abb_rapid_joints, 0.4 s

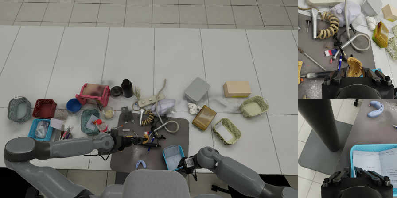R joints 7 1 -72 134 9 -21 -55, 194 -197 60, -11 33 -94, 95 31 0, 16. L joints 142 32 -78 -125 -136 3 -13, 353 14 138, 28 -68 -68, -17 -73 66, 36. Camera 73 -24 1303, 43 1 -90, 3 -100 0
T_ROB_R: MoveAbsJ [7.1,1.3,-72.0,133.9,9.1,-21.2,-55.3], vmax, fine, tool0;
T_ROB_R: g_MoveTo 15.6;
T_ROB_L: MoveAbsJ [142.1,32.4,-77.7,-125.2,-136.3,3.4,-13.5], vmax, fine, tool0;
T_ROB_L: g_MoveTo 36.4;

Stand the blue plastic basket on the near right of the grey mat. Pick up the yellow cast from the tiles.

T_ROB_R: MoveAbsJ [7.2,1.2,-71.9,133.9,9.1,-21.2,-55.2], vmax, fine, tool0;
T_ROB_R: g_MoveTo 20.2;
T_ROB_L: MoveAbsJ [142.8,33.4,-78.5,-125.6,-137.5,2.3,-14.4], vmax, fine, tool0;
T_ROB_L: g_MoveTo 0.0;
